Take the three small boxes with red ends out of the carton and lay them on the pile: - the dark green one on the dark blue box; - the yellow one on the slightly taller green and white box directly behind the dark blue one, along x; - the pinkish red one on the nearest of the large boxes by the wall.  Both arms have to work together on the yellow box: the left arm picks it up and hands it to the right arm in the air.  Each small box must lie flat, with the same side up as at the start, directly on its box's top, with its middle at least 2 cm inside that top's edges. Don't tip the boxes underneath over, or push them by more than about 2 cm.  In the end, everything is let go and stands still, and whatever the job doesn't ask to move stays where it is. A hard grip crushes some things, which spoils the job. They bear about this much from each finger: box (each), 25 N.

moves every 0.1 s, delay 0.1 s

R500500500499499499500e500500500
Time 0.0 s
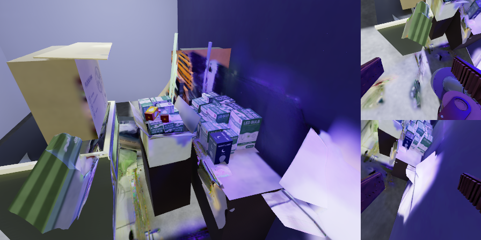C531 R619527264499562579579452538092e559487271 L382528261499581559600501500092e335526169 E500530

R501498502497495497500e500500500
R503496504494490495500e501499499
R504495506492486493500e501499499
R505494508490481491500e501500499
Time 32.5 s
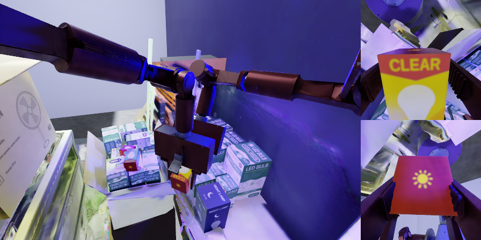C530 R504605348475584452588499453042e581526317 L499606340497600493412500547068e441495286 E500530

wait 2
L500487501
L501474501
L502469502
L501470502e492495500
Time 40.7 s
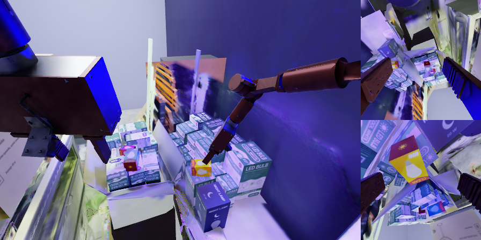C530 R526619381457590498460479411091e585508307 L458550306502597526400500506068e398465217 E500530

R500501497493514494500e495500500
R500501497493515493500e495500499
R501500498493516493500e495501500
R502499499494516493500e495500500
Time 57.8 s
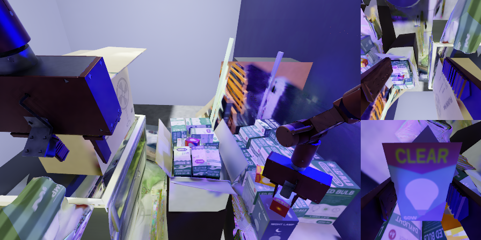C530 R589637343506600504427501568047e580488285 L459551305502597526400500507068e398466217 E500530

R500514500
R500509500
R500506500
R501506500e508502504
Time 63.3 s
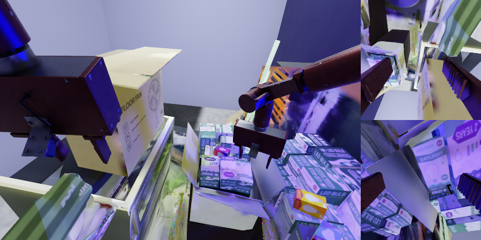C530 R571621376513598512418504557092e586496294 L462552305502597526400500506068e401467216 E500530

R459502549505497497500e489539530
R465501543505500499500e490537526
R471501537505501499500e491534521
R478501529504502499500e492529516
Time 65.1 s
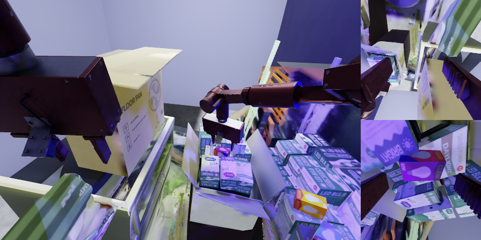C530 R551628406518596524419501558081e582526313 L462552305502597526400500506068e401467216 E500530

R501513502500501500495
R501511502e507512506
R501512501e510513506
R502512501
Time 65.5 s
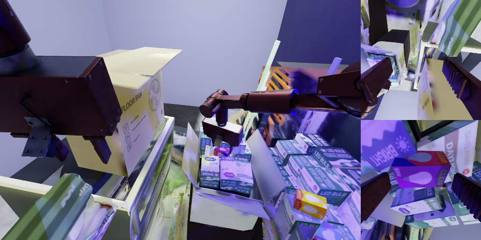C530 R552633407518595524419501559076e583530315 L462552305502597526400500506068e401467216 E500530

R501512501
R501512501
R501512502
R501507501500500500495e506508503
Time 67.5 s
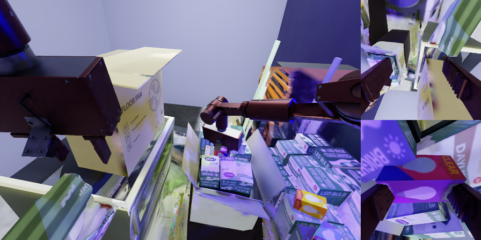C530 R553639407518596523419501559053e586535317 L462552305502597526400500506068e401467216 E500530

R500472500
R499465491
R499465481
R499464477e518466488
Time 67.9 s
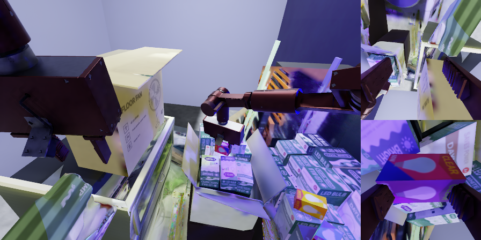C530 R552629405518596523419501559053e587528315 L462552305502597526400500506068e401467216 E500530

R499464477e518469487
R499464478
R499464478
R500478487
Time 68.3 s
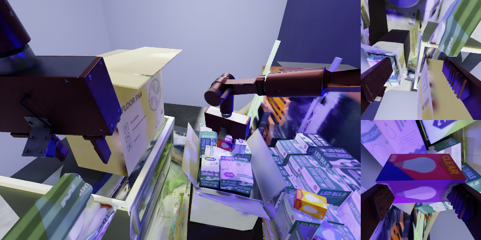C530 R552614395518596523419501559053e593516310 L462552305502597526400500506068e401467216 E500530

R500493497
hold
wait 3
R504502499e501498499
R513506498499500499500e502495497
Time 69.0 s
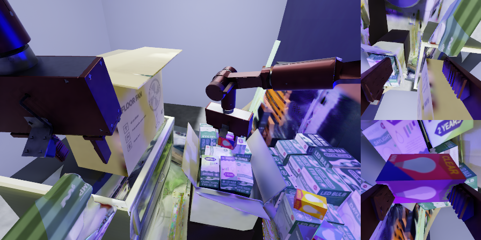C530 R552610392518596523419501559053e594511307 L462552305502597526400500506068e401467216 E500530

R527512495498501498500e503492495
R542516492497502497500e504488492
R556519488496504496500e504485489
R567520483496506497500e504483487
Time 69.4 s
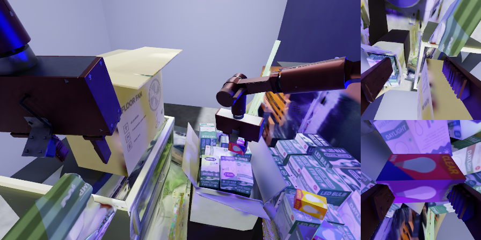C530 R566616389522596519421506561053e596508305 L462552305502597526400500506068e401467216 E500530

R578519478495508497500e505481484
R587515472496511498500e505480482
R591511465497513499500e504478480
R593506459499516500500e504478478
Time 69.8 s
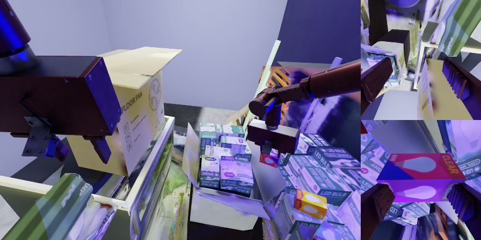C530 R599624379527596510430513570053e597500298 L462552305502597526400500506068e401467216 E500530

R592502454501518500500e503479478
R588497450502519500500e502480478
R581494447503519501500e501482478
R572492446505519501500e500483478
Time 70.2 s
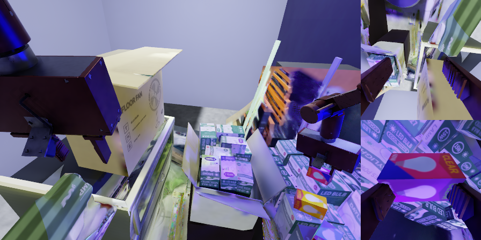C530 R637625359528596504450511586053e599492289 L462552305502597526400500506068e401467216 E500530

R562490448506518500500e500485480
R552490452506516500500e499488482
R540492460505514500500e499491486
R528494470504510500500e500493490
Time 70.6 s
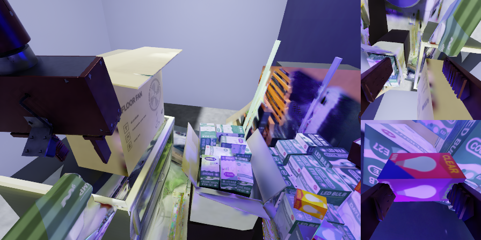C530 R661621338528596504473504596053e599486281 L462552305502597526400500506068e401467216 E500530

R515496483502505500500e500496494
R506498494e500498497
hold
hold
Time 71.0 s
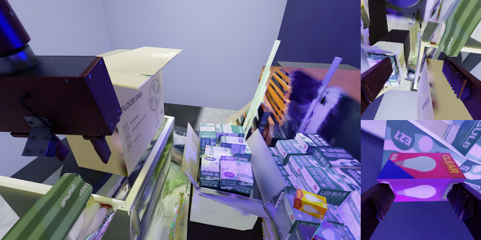C530 R666620331528596504479502598053e599485279 L462552305502597526400500506068e401467216 E500530

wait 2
R502505499
R504510499
R506511499
R506511499
R506511499
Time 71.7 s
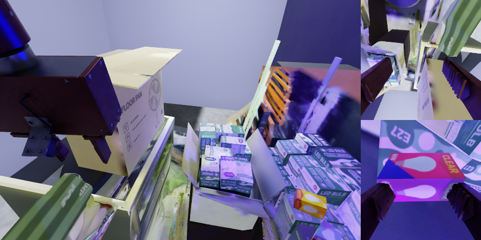C530 R668623331528596505479501598053e600486281 L462552305502597526400500506068e401467216 E500530

R505512499e500507509
R503513499e497508511
R501514499
R500508500
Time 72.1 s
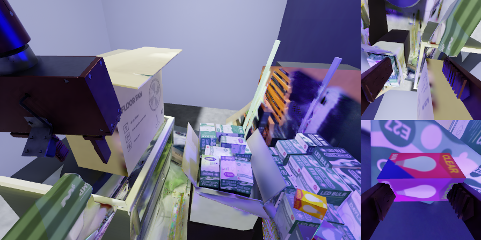C530 R670629331528596505479501598053e601489285 L462552305502597526400500506068e401467216 E500530

R500505500
R500506500
R500504500500500500529
R500502500500500500529
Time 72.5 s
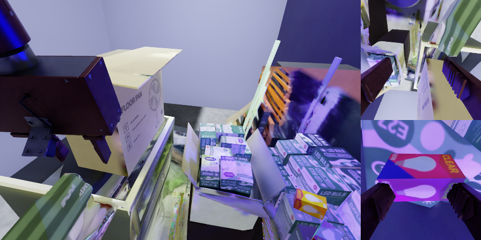C530 R670631331528596505479501598062e601490286 L462552305502597526400500506068e401467216 E500530

R500500500501500500511
hold
hold
hold
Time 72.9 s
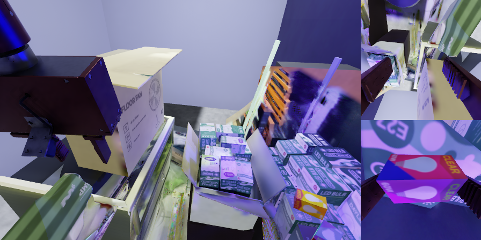C530 R670631331528596505479501598081e601490286 L462552305502597526400500506068e401467216 E500530

R500483500
R500465500
R500461501500500499510
R500465501500500499510e490487483
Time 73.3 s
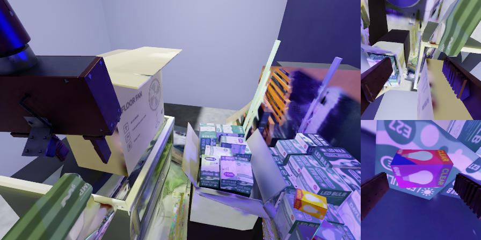C530 R670623331528596505480501598085e600486281 L462552305502597526400500506068e401467216 E500530

R501467501
R501467501
R500481500
R500494500
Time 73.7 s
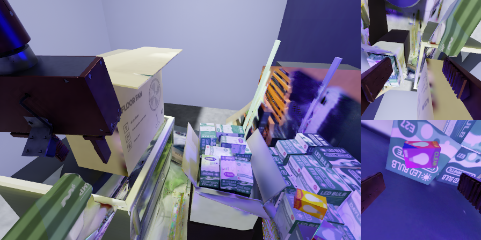C530 R670610331529596506479500598091e597482275 L462552305502597526400500506068e401467216 E500530

hold
hold
hold
hold
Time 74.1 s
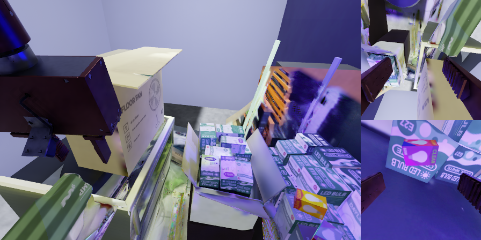C530 R670609331529596506479500598091e597481274 L462552305502597526400500506068e401467216 E500530

hold
hold
hold
hold
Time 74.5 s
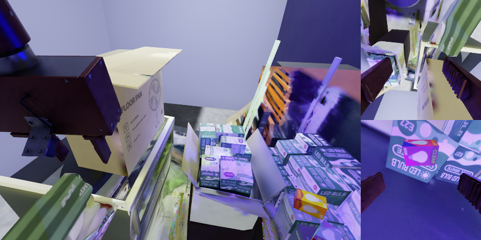C530 R670609331529596506479500598091e597481274 L462552305502597526400500506068e401467216 E500530

hold
hold
hold
hold
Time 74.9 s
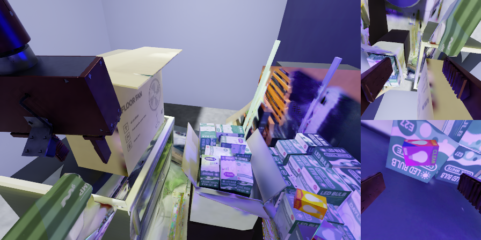C530 R670609331529596506479500598091e597481274 L462552305502597526400500506068e401467216 E500530

done
